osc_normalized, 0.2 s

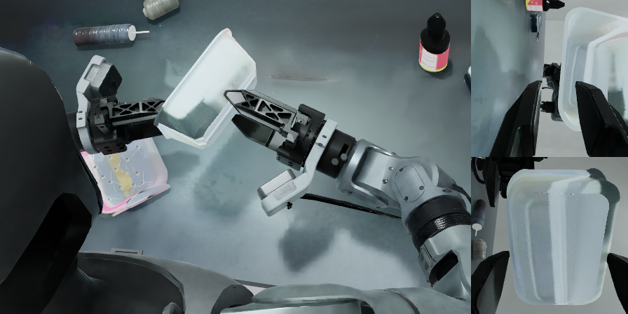R 256 -19 140, 33 92 22, -11 -19 97, 77. L 264 73 103, 26 -96 -6, 1 -6 100, 27. Camera -17 -195 715, 34 27 -90, 14 -96 -23

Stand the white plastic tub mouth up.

[-0.003, -0.003, 0.000, 0.000, 0.000, 0.000, -0.45, 0.002, -0.002, 0.004, -0.005, -0.002, 0.003, 0.36]
